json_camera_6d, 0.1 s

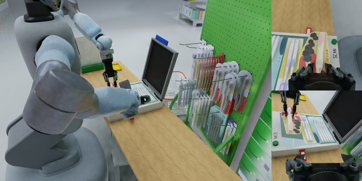R 12 64 1020, 16 8 98, 94 -31 -13, 97. L -141 -4 1240, 19 98 1, -91 18 -39, 30. Camera 1229, 0 -84 -54
{"right": {"position": [0.012, 0.064, 1.020], "rotation": [-0.295, -0.947, 0.125, 0.942, -0.311, -0.126], "gripper": 0.097}, "left": {"position": [-0.141, -0.004, 1.240], "rotation": [0.379, -0.068, -0.923, -0.906, 0.177, -0.385], "gripper": 0.030}}

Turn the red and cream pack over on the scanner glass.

{"right": {"position": [0.029, 0.070, 1.012], "rotation": [-0.102, -0.978, 0.183, 0.992, -0.115, -0.061], "gripper": 0.098}, "left": {"position": [-0.141, 0.006, 1.261], "rotation": [0.345, -0.024, -0.938, -0.915, 0.213, -0.342], "gripper": 0.000}}
